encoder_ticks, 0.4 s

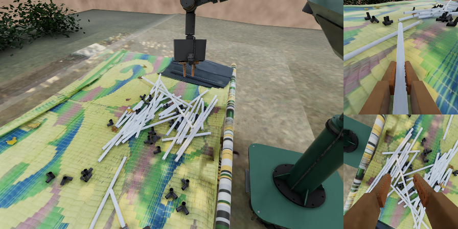R joints 57 128 46 41 -106 -78 68, 505 -64 301, -10 32 -94, 92 39 3, 30. L joints -145 -48 134 -48 16 -40 -47, 561 535 40, 66 -57 -48, -66 -75 -1, 10. Camera 366 661 668, 22 -73 -64, -96 -29 0
2698,3499,2566,2513,837,1157,2817,30,403,1499,3574,1506,2229,1587,1514,10

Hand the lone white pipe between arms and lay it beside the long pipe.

2698,3499,2566,2513,837,1157,2817,30,401,1496,3575,1515,2228,1581,1520,5
